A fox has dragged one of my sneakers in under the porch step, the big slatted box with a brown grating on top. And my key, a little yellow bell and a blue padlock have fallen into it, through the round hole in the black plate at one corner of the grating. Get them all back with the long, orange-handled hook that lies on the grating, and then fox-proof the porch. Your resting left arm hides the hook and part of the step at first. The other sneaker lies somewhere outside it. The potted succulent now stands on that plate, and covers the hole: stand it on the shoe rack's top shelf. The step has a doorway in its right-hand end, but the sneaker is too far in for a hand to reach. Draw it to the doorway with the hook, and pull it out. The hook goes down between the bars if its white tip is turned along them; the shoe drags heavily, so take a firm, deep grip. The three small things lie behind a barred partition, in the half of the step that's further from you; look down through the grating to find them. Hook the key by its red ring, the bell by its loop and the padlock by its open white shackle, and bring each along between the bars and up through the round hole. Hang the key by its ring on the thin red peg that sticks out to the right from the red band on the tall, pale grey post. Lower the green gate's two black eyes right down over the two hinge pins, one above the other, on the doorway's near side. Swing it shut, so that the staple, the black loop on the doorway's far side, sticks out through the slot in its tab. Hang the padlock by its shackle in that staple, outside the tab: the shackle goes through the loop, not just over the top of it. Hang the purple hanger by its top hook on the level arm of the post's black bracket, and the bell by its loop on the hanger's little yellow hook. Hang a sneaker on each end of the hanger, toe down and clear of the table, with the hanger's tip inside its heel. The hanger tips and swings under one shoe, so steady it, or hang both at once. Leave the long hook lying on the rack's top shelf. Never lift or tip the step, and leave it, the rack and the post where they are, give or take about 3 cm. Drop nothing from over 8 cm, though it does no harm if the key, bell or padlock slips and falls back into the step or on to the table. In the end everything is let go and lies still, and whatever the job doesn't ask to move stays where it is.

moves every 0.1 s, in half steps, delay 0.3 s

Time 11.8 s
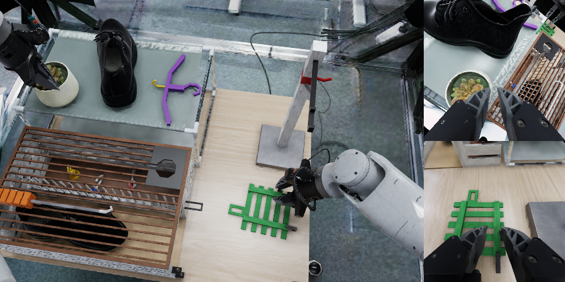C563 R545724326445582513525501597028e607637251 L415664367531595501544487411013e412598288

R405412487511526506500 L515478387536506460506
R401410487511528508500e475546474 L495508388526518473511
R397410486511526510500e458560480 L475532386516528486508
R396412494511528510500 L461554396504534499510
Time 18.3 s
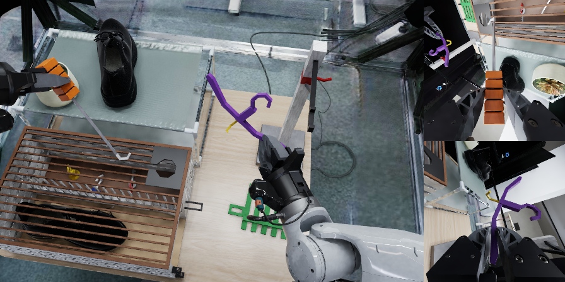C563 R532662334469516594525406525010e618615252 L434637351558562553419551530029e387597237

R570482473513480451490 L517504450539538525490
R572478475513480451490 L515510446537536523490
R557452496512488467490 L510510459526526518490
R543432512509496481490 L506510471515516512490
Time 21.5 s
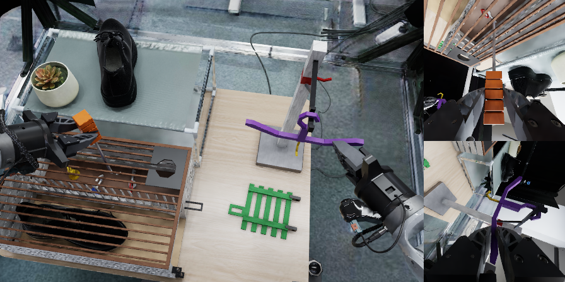C563 R562650326457525586465407510010e629599211 L441663339562558554433503574029e386595232

L499542496
L499542494
L499536494
L497534494
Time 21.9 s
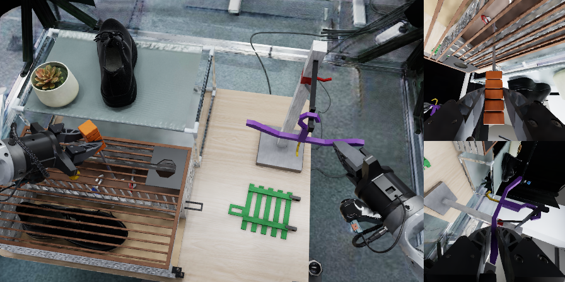C563 R562651326457525586465407510010e629599211 L441672338560558555430504572029e386594235

L499520496
L499512496
L498504498
L500504498
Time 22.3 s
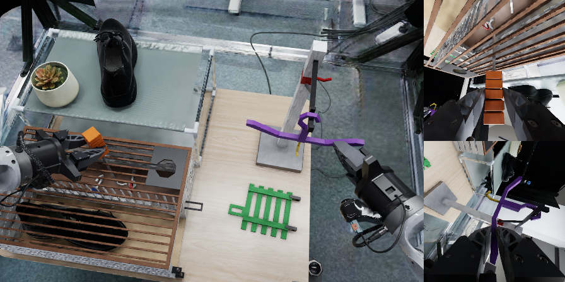C563 R562651326457525586465407510010e629599211 L441678338560558555430505571029e387595238

L500504498
L500504498
L498504498
hold
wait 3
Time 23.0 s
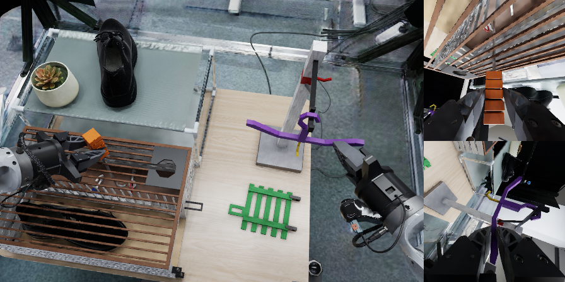C563 R562651326457525587465407510010e629599211 L441679338560559555430505572029e387595238

R500500498502500500514 L508500497
R500500498502500500505 L515500496
R500502500500500500518 L521500495
R500500500500500500512 L523500495
R512500487500500500508 L523498495502500500490
R524500475 L523496495
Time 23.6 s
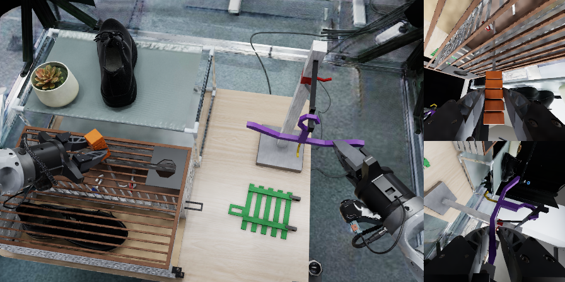C563 R562651326457525587465407509020e629599210 L442679337560559555430505571029e387595238

R521536460495500507500 L521494495
R513572449490500513500 L517492496
R464568455476500527500 L508482501
R416538467466498542500 L501470504
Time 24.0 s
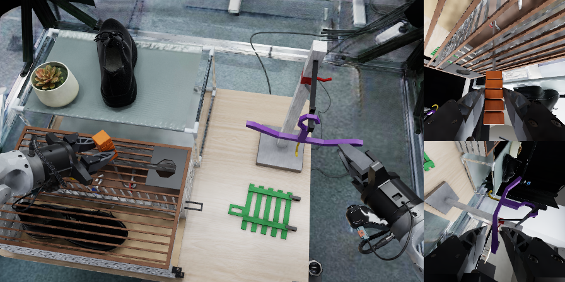C563 R565652323456525586466406509029e628600206 L447678336560558555430504572029e387595238

R382510474467494548500 L499460508
R382510476468494546500 L501456508500502500490
R384512476466494544500 L501454508
R386514475466492544500 L501452510498502500490
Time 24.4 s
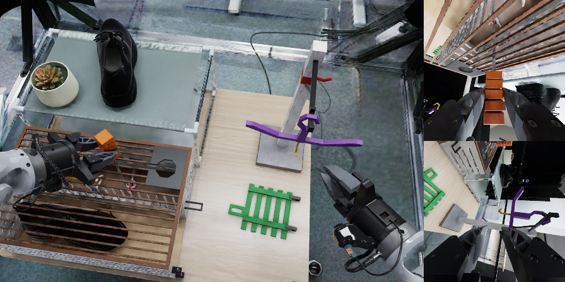C563 R556662316450529582488404526029e628600211 L448676336560559555430504572029e386595237

R390512477464494544500e489522583 L501452510498504500490
R394516480462494543500e483532578 L500446512
R398518480462494543500 L499444508504506499490
R405520485462494539500 L503440504506510497490
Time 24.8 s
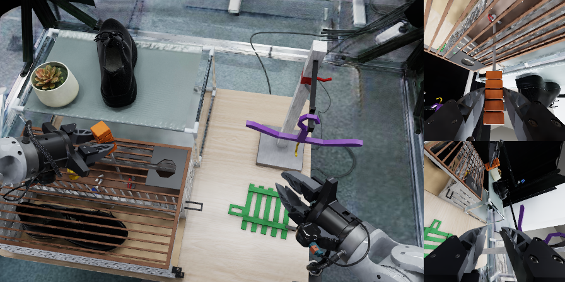C563 R535664312439530573517415549029e628599229 L448668337560560552432506573029e386594234

R409518488460494539500 L499438490512510498490
R411518490458496539500 L495438477521508497490
R414522491459496537500 L498448484514506498490e504474470
R415522489459494537500e464556542 L502458498504506501490e503482494
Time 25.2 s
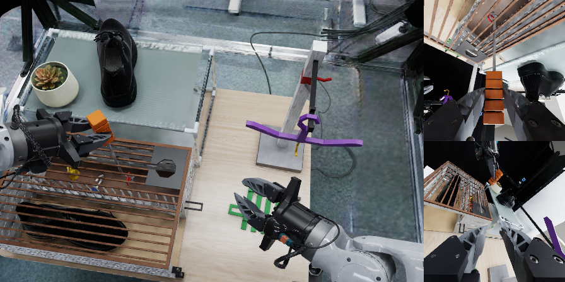C563 R515668309428529563538441571029e624606245 L449658337564558550436505577029e387593232

R420520491461494535500e464558531 L504476503
R428518492463496533500 L499490504
R446514495474498525500
R464510497484498516500
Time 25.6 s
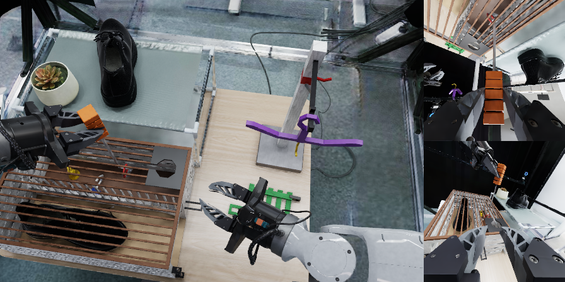C563 R498672307418526552547477585029e617614255 L449649335567554551440500580029e387590228

R482506498493500507500
R496502499
hold
hold
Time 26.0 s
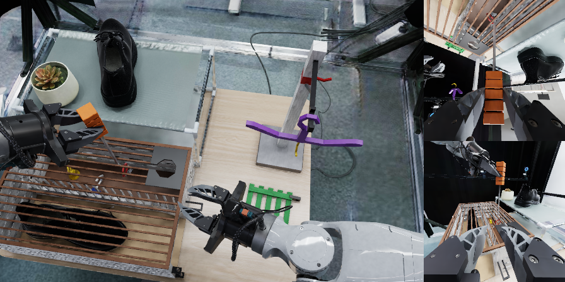C563 R488674306414521546547500588029e611621260 L449648335567554551440499580029e387590228

hold
L508498499
L514498498498500498490
L537498495
L551500493
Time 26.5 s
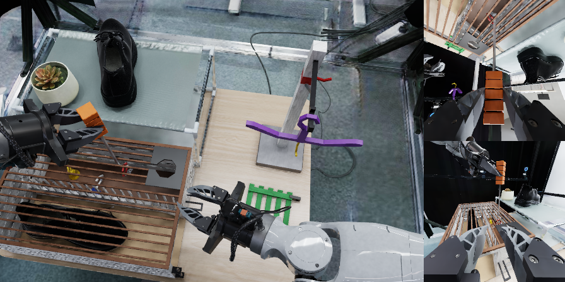C563 R488674306414521546547500588029e611621260 L449648335567554551440499580029e387590228

L572498487
L580498487
L585496485
L583496485
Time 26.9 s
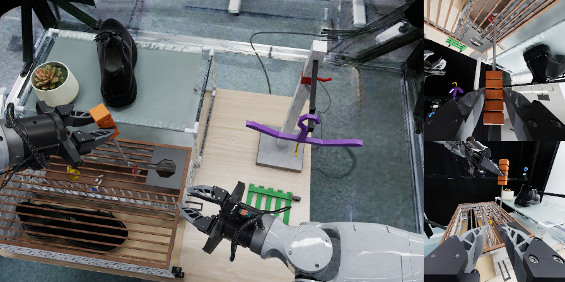C563 R488674306414520547547500588029e611621260 L456648334567554551439501579029e387590229

L563494484
L543492482
L517480490
L506466497
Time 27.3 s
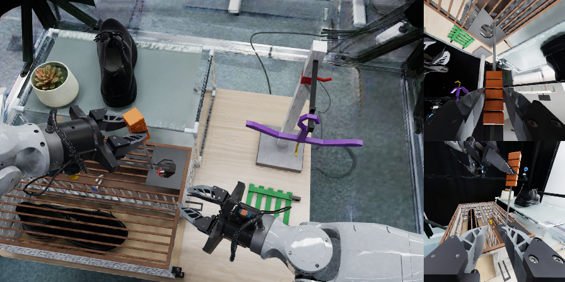C563 R488674306414520547547500588029e611621260 L471648331567554550439501580029e387592233

L500448502
L500440502e501484490
L500434502e501484490
L500440500
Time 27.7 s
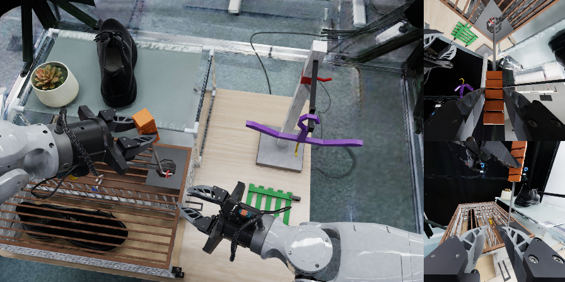C563 R488674306414520547547500588029e611621260 L475645329568554550440502580029e387592233

L500438502
L500436502
L497436496504506501490
L493438489504510501490
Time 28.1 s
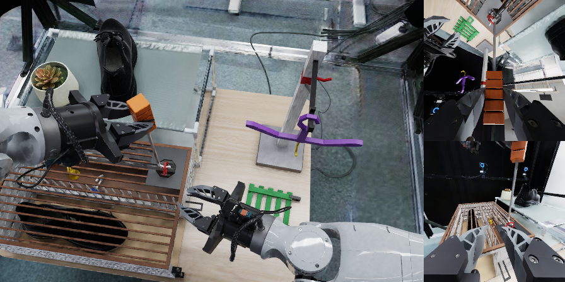C563 R488674306414520547547500588029e611621260 L475632329568554550440502580029e387590231

L485452476502522500490
L481466459502534500490
L477476463502534500490
L480480467502530500490
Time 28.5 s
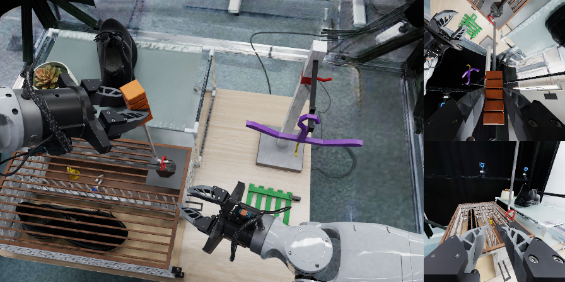C563 R488674306414520547547500588029e611621260 L475621326571554544446502584029e387590230

L485486478502520500490e502488498
L492490487502512500490e502488498
L495498493
hold
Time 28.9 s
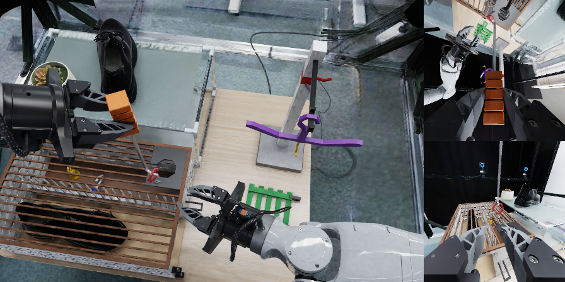C563 R488674306414520547547500588029e611621260 L472616318580554527468501595029e387590229

hold
hold
hold
hold
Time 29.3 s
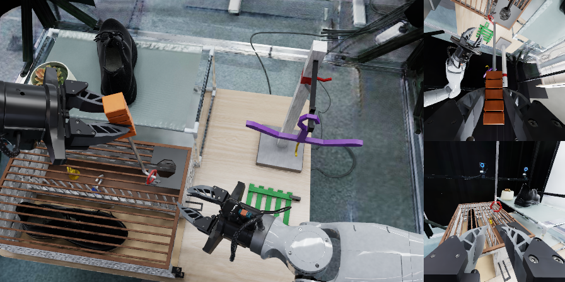C563 R488674306414520547547500588029e611621260 L471615317581554524471501596029e387588229

hold
hold
hold
hold
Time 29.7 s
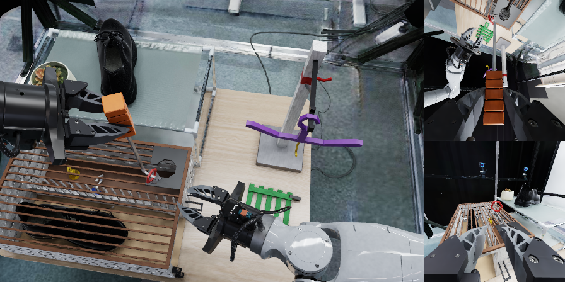C563 R488674306414520547547500588029e611621260 L471615317581554524471500596029e387588229

hold
hold
hold
hold
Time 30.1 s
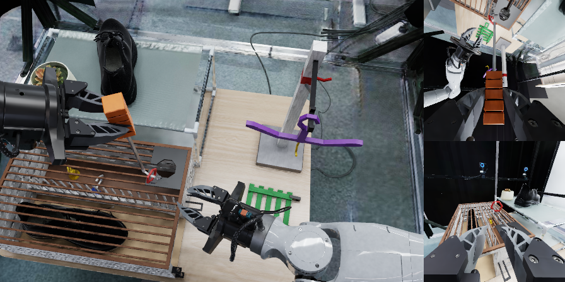C563 R488674306414520547547500588029e611621260 L471615317581554524471500596029e387588229

hold
hold
hold
hold
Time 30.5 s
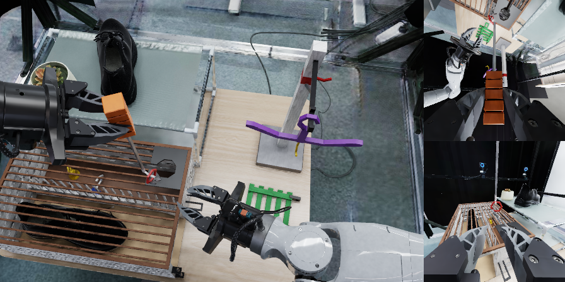C563 R488674306414520547547500588029e611621260 L471615317581554524471500596029e387588229

hold
hold
hold
hold
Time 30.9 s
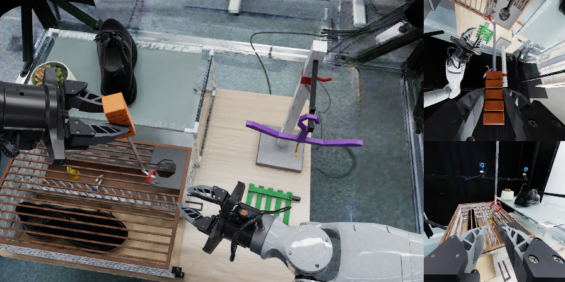C563 R488674306414520547547500588029e611621260 L471615317581554524471500596029e387588229

hold
hold
hold
hold
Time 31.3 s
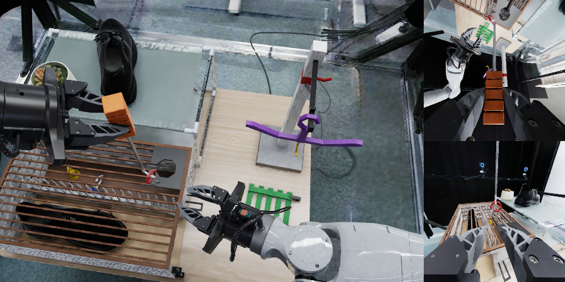C563 R488674306414520547547500588029e611621260 L471615317581554524471500596029e387588229

hold
hold
hold
hold
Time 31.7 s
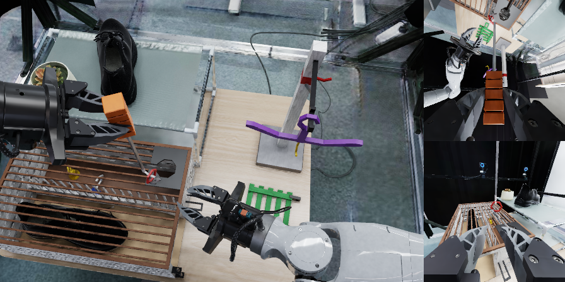C563 R488674306414520547547500588029e611621260 L471615317581554524471500596029e387588229

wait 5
R496500503505500495500
R491502507509500491500
R481500510520500483500
R476502515529502476500
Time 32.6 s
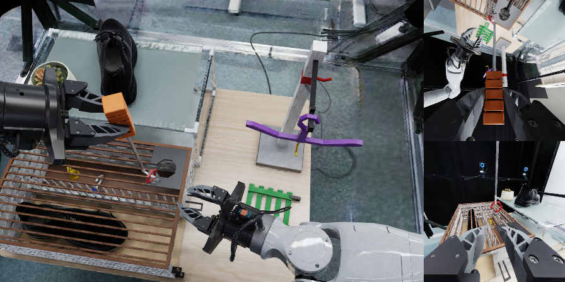C563 R488674306414520547547500588029e611621260 L471615317581554524471500596029e387588229

R468498514536502471500
R468500516541502467500
R464500515543500465500
R463504517541502465500e449522532
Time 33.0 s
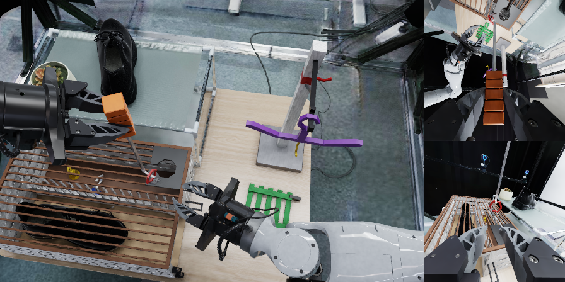C563 R485675309419525553548477585029e607622264 L471615317581554524471500596029e387588229

R458510527527502477500e452526524
R456514530511500491500
R464514531504500497500
R472510525
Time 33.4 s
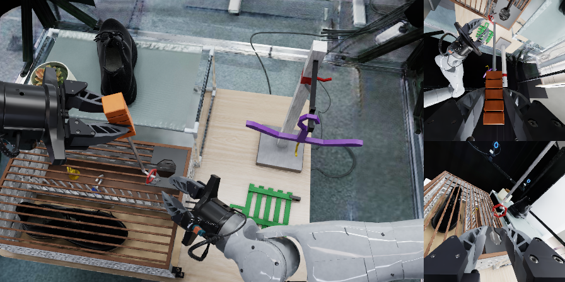C563 R479676313426527561540444572029e598624271 L471615317581554524471500596029e387588229

R486508512500500498471
R495504505500500498471
R498504502500500500484
hold
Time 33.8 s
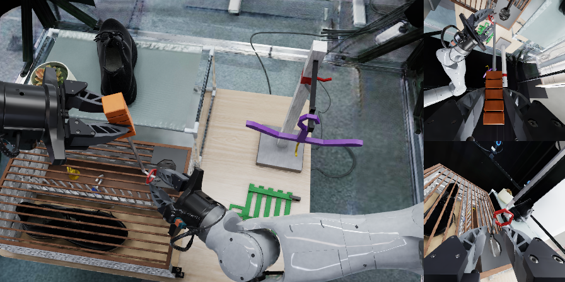C563 R472677318427527563538440570023e591627274 L471615317581554524471500596029e387588229

hold
hold
hold
hold
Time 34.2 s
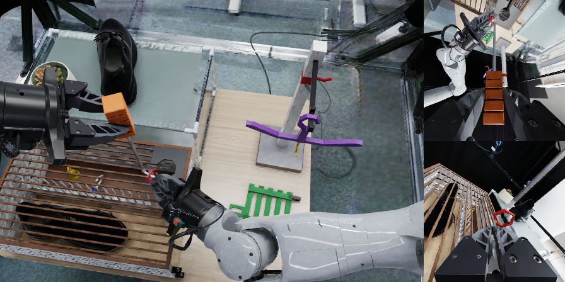C563 R472678318427526563538440570003e591627274 L471616317581554524471500596029e387588229

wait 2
R502502500 L498512502
L494526501
L473524519498496500490
L453516536498492500490
L491530555500470500490
L538548562500450500490
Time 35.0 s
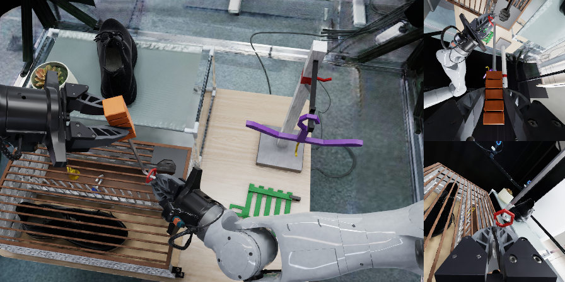C563 R472678318427527563538440570003e591627274 L470618317581554524471500596029e387588229

R513494490 L556570534498458502490
R525490479 L546582520498470502490
R557484465498502502498 L527586508496486499490
R582478459496506503498 L513584496
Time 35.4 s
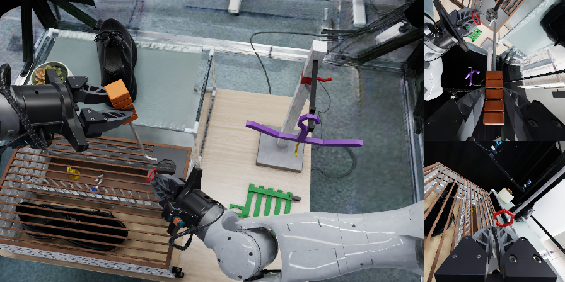C563 R472678318427527563538440570003e592627274 L470625329572553544448500585029e387589230

R609486472489512509498 L494582497e500494516
R621492488484516514498e595478408 L488582498e502494518
R633500500482520516498e593476393 L451554506
R633502502480522517498 L418524511
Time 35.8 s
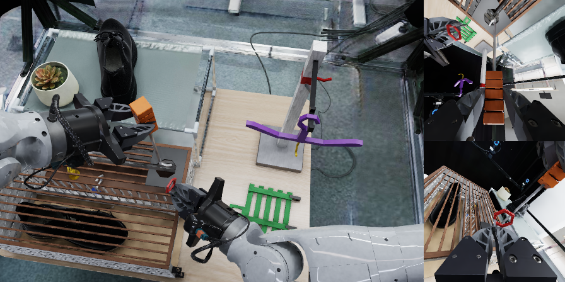C563 R485676312428527564541443571003e603624267 L475640331568553551440500580029e387590233

R633504504480520515498 L394508520
R633504502482520514498 L397506516
R634500506484520514498 L397506516
R632500508484520514498e532458397 L397506518
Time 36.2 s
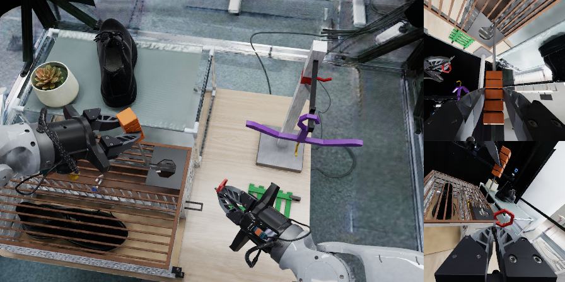C563 R510676311433528569556459572003e619617248 L465648332569553550441501581029e387587233

R633496518486518512498e523460406 L397506518
R634496524487516510498 L397506516e503486508
R632490540493510505498 L397506516e502488514
R628482551498506502498 L395506516
